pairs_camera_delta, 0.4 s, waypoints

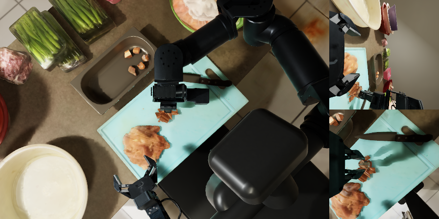R 12 -23 967, -1 15 99, -3 99 -15, 32. L -120 173 857, -53 -76 37, 84 -54 10, 107. Camera 1012, 0 -16 -99

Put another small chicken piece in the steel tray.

R: position x=+8 y=+5 z=+24 rotation rx=-0.3 ry=+0.2 rz=+0.0 grip=-1
